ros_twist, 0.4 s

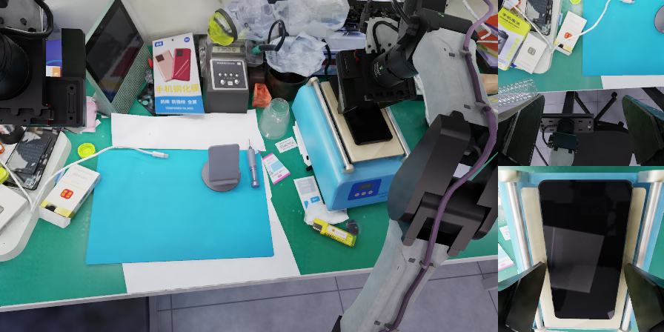R 460 -340 121, 40 8 -91, 17 -99 -1, 87. L 279 173 308, 45 0 -89, 0 -100 0, 87. Camera -5 3 725, 47 -16 -87, -7 -99 14

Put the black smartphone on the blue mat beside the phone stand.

right_twist: {linear: {x: 0.001, y: 0.000, z: 0.001}, angular: {x: 0.00, y: -0.02, z: 0.00}}
right_gripper: {position: 0.047}
left_twist: {linear: {x: 0.000, y: 0.000, z: 0.000}, angular: {x: 0.00, y: 0.00, z: 0.00}}
left_gripper: {position: 0.087}
